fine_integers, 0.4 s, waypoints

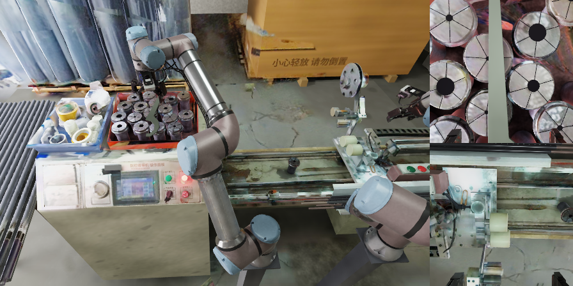R 374 -341 582, 48 -1 -88, -1 100 -1, 87. L 512 740 610, -1 0 -100, -22 -98 0, 87. Camera -427 496 1288, 70 -3 -71, -4 -100 0
37446,-34111,58234,-181,26444,-119,8704,51187,74018,60957,31219,-3431,-138,8686

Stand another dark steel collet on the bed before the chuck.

37446,-34112,58238,-181,26444,-120,8704,49521,62476,61626,29139,-11728,-8,8760
